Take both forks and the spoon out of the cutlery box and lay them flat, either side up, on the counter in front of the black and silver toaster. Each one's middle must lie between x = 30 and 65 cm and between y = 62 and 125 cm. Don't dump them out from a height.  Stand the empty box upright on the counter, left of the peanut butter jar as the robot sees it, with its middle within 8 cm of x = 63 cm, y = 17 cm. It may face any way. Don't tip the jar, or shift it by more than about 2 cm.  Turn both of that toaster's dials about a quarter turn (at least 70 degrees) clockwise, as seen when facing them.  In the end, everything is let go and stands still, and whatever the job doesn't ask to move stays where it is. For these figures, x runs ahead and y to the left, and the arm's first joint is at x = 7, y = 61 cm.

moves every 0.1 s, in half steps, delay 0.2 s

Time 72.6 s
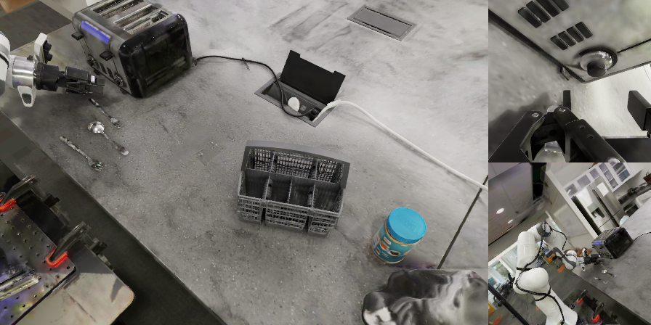C553 R396678453590539519543419461060e355549381

hold
hold
hold
R514504510500500500478
R524506518500498500478
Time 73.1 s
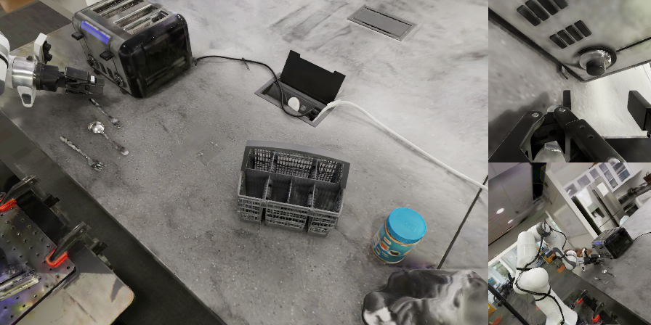C553 R396678453590539519543419461060e355549381

R532508524500496500481
R532510530500496502490
R530512536500494502500
R526514536500494502500
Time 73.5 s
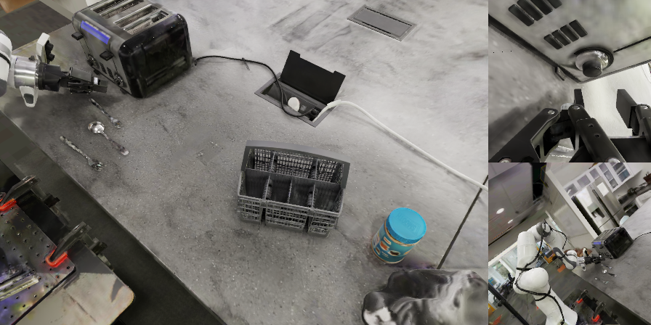C553 R398677453591538519542419460038e355549381

R524518536500492502500
R522520534498492502500
R522522534498492504500
R520524532498494504500
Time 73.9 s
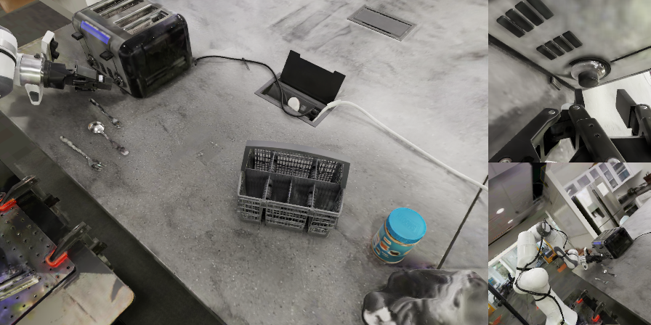C553 R401677455590538520543419460038e356549381

R516522530498494502500
R512522528498494502500
R508524526498494502500
R508524524498494502500
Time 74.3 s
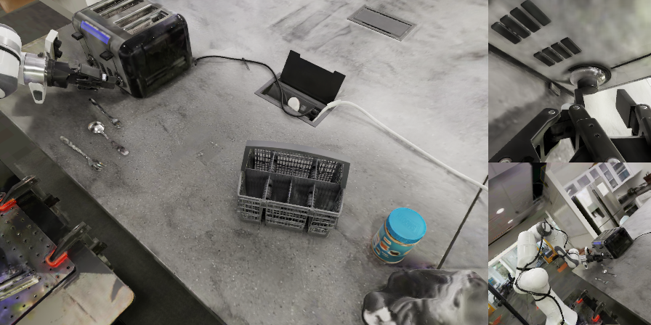C553 R403676456590538520543419461038e357549381

R508522524500494502500
R508522524
R508520520
R506516514
R502508508
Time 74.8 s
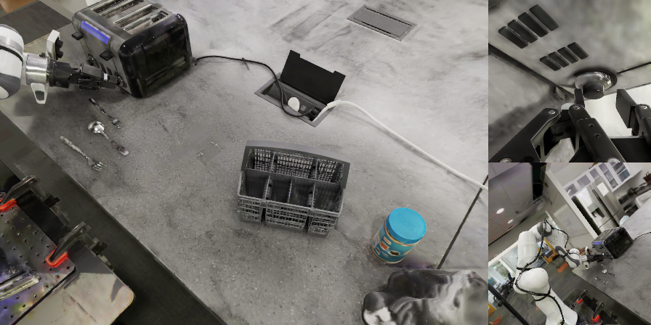C553 R404678458589539522545419462038e357550382

R498502504
R498498500
R498496498
R498496498
